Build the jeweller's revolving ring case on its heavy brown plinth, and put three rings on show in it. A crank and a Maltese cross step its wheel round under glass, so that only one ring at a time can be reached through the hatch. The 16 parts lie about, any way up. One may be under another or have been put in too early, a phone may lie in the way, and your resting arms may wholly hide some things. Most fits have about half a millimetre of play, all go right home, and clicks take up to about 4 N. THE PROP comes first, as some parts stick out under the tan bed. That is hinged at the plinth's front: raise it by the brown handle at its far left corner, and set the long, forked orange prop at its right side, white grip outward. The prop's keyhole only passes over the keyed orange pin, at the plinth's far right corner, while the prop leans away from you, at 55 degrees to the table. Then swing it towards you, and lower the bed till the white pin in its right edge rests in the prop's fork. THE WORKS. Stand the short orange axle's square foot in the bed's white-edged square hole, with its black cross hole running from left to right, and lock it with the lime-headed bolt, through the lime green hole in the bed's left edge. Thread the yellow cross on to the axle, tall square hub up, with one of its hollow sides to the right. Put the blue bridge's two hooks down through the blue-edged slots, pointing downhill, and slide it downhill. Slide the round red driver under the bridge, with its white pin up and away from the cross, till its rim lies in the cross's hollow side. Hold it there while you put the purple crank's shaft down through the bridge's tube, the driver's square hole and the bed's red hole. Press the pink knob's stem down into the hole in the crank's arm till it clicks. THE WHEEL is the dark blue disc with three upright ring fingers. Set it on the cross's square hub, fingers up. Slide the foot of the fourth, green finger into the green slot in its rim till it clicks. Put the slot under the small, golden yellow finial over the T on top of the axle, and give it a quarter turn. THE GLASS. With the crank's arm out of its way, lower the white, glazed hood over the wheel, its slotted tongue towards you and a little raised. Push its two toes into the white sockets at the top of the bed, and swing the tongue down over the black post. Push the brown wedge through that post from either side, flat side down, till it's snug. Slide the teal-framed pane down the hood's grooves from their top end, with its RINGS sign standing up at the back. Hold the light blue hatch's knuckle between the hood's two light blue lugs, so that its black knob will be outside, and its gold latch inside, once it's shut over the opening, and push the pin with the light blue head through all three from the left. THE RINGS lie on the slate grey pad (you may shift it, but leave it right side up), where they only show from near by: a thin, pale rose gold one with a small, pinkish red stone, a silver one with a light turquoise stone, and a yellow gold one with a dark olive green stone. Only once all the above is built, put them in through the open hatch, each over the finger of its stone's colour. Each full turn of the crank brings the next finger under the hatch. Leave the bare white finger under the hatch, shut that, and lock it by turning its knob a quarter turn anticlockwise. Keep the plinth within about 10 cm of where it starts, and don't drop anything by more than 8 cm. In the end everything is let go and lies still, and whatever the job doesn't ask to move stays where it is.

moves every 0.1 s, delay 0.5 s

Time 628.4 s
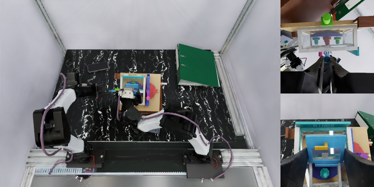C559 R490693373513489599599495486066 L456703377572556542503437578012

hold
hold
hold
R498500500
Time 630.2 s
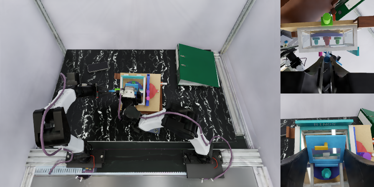C559 R489694374511491599599498489066 L456703377572556542503437578012

R500497505501495501490
R500497504501495501490
R499497504501495501490
R499497504501495501490
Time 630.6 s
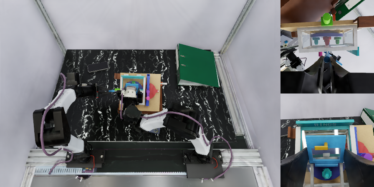C559 R490694374509491599600500491066 L456703377572556542503437578012

R500497504501495501490
R499497504501495501490
R499497504501496501490
R499497503
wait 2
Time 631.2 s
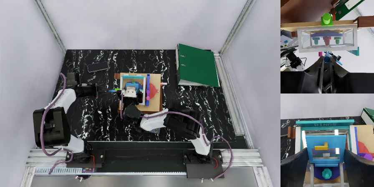C559 R490694374509491599600500491066 L456703377572556542503437578012

hold
hold
hold
hold
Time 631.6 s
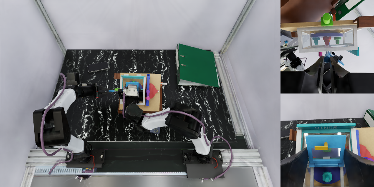C559 R490693376505490599600502495066 L456703377572556542503437578012

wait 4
R499500498 L500500500500501501490
R499500497
R499500497 L501500500
R499500496 L502500500
R499500496 L502500500
R499500496 L503500500
R499500496 L503500500
R499500496 L504500500
R499500497 L505500500
L506500500
L507500500
L508500500
L508500500
L507500500
L506500500
L505500500
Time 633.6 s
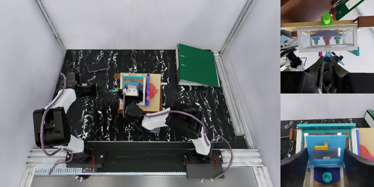C559 R490693376505490599600501495066 L457703377572556542503438578012

L504500500
L504500500
L504500500
L503500500
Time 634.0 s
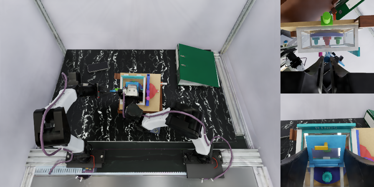C559 R490693375505490599600501495066 L458703377572556541503438578012

hold
hold
hold
hold
hold
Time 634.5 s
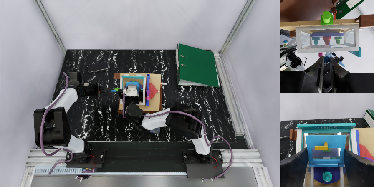C559 R490693375505490599600502495066 L459703377572556541504438578012

hold
hold
hold
L501500500
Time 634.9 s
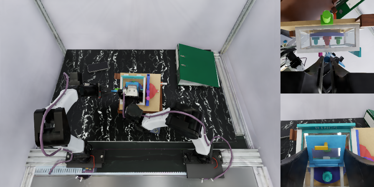C559 R490693375505490599600502495066 L460703377572556541504438578012

L502500500
L502500500
L502501500
L505501500
L508501500
L510500500
L510500500
L509501500
L509501500
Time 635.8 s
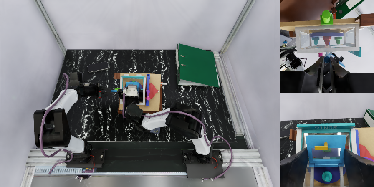C559 R490693375506490599600502495066 L460702377571556542504437578012

L509501500
L509501500
L507501500
L504501500
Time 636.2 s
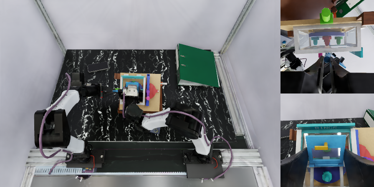C559 R490693375506490599600502494066 L462702377571556542504437578012

hold
hold
hold
L502501500
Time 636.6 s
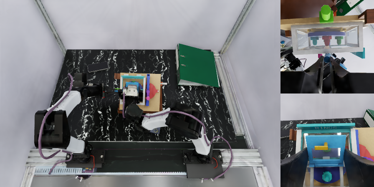C559 R490693375506490599600502494066 L465702377572556542504437578012

L504501500
L506501500
L508501500
L507501500
L507501500
L505501500
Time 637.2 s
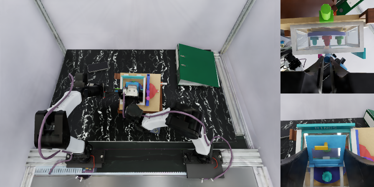C559 R490693375506490599600502494066 L466702376571556542504437578012

L504501500
L503501500
L503501500
L503501500
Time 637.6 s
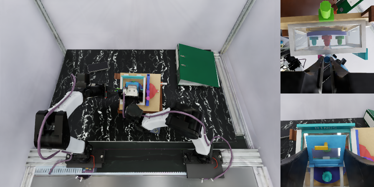C559 R490693375506490599600502494066 L468702376572556542504437578012

L503501500
L503501500
L504501500
L503501500
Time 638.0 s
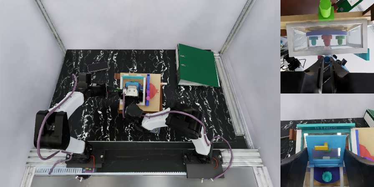C559 R490693375506490599600502494066 L469702376572556542504437578012

hold
hold
hold
hold
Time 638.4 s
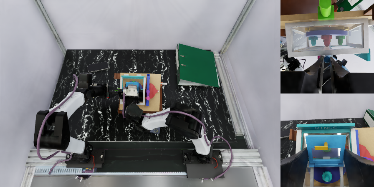C559 R490693375506490599600502494066 L470702376571556542504437578012

hold
L501501500
L502501500
L503501500
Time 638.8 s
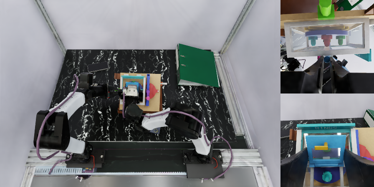C559 R490693375506490599600502494066 L471702376571556542504437578012

L503501500
L503501500
L503501500
L503501500
L503501500
L502501500
L502501500
L502501500
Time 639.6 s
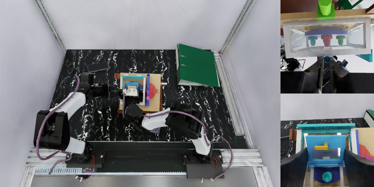C559 R490693375506490599600501494066 L472702376571556542504437578012

L502501500
L502501500
L502501500
L502501500
hold
L502501500
L502501500
L502501500
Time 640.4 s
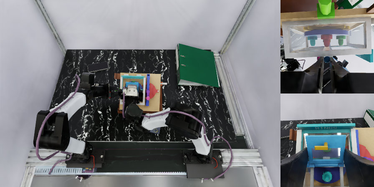C559 R490693375506490599600502494066 L472702376571556542504437578012

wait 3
R500500501498500500490 L502501500500501500517
R501501502497500500490 L502501500500501500517
R501501503495501500490 L502501500500501500515
R501501502495500500490 L498500502
R500502502494500500490 L496499503
R501502502494500501490 L496499503
R500501502495499501490 L495498503
R500501501496499500490 L495497502
L496496500
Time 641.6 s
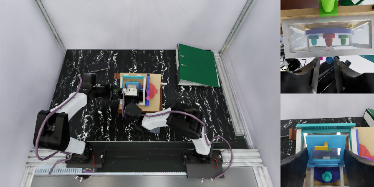C559 R490693375506492599600501494066 L474703375572557541505437578027

L497496499
L497496498
L496495498
L496495497501501500500
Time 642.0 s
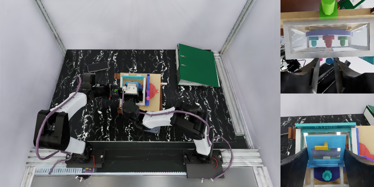C559 R490693376507496600600501493066 L473703376571557541504438578027

L496494496
L494491494
L491488492
L486485490
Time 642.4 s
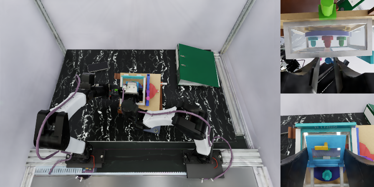C559 R490693376507498600600501493066 L472703376571557542503438578027

L483482488
L484481488502503500500
L486480488502504500500
L490480489503504499500
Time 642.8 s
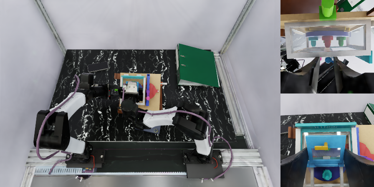C559 R490693376506498600600501494066 L471703376571557542503438579027

L495480491503505499500
L496481492503504499500
L497481493503504499500
L495481493504504498500
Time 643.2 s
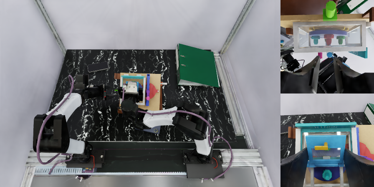C559 R490693376506498600600501494066 L465702375569558543502439580027

L494480493504504498500
L495480493504504498500
L498480494504504498500
L501482495504504498500
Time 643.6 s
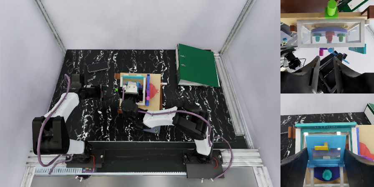C559 R490693376506498600600501494066 L462701373569559542503440580027

L502483495504504498500
L502483496504503498500
L502483497504503499500
L502483497504503499500
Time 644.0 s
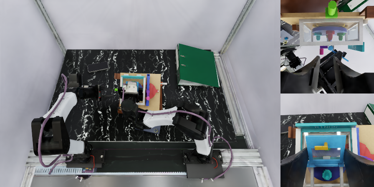C559 R490693376506498600600501494066 L460700372569559542503440580027

L502485498504502499500
L502490498502502499500
L501498498
hold
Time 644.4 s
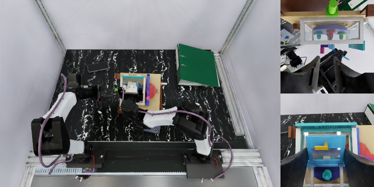C559 R490693376506498600600501494066 L459700372569559541503440580027

L500502500
L500502501
L499502502
L499502502
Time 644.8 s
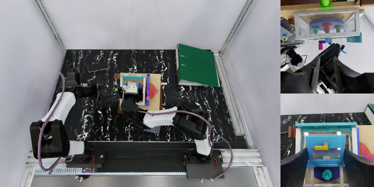C559 R490693376506498600600501494066 L460695371571557542504437577027

L500502502
L500502501
L500502501
hold
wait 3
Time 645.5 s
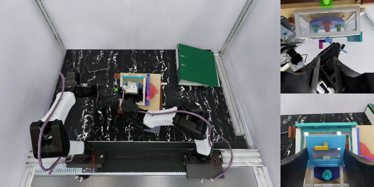C559 R490693376506498600600501494066 L460695371571557542505437578027

hold
R501500500500501501522
R501500500500501501522
R501500500500501500521
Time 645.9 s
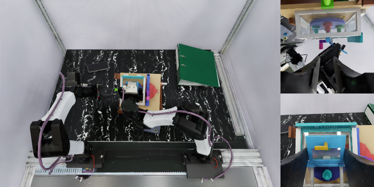C559 R490693376506498600600501494066 L460695371571557541505437578027

hold
hold
hold
hold
R500499500
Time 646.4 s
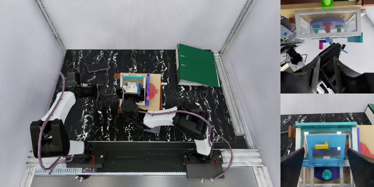C559 R490694376505499600600500495085 L460695371571557541505437578027

R499499499
R499498498500499500500
R498498497
R499497497
R499496496
R499496495
R500495494
R501492491
R502489489
R503484484
R505478480
R502476481498495498500
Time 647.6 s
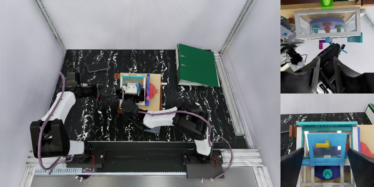C559 R489694375505499600600500495086 L460695371571557541505437578027

R499478484496489495500
R498489487493484491500
R494500488491480488500
R494514487488479485500
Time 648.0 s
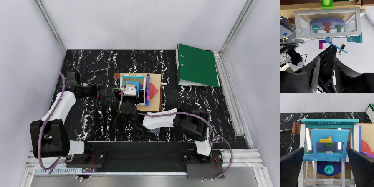C559 R488693372503499600600500497086 L460695371571557541505437578027

R494522486487478483500
R498527484485479482460
R502528483484480483460
R507528482483482484466
